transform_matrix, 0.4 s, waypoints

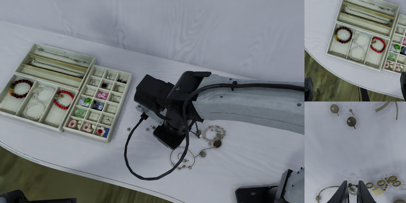R 179 -54 37, 0 0 -100, 75 -66 0, 12. L 273 360 300, 44 1 -90, 1 -100 0, 98. Camera 8 27 608, 44 -5 -90, -6 -100 3
right matrix: 0.663 0.748 0.001 0.179 0.748 -0.663 0.004 -0.054 0.004 -0.002 -1.000 0.037; gripper: 0.012
left matrix: 0.896 0.011 0.444 0.273 0.008 -1.000 0.009 0.360 0.445 -0.005 -0.896 0.300; gripper: 0.098

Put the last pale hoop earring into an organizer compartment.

right matrix: 0.541 0.841 0.032 0.200 0.838 -0.542 0.064 0.006 0.071 -0.008 -0.997 0.083; gripper: 0.009
left matrix: 0.896 0.011 0.445 0.273 0.008 -1.000 0.009 0.360 0.445 -0.005 -0.896 0.300
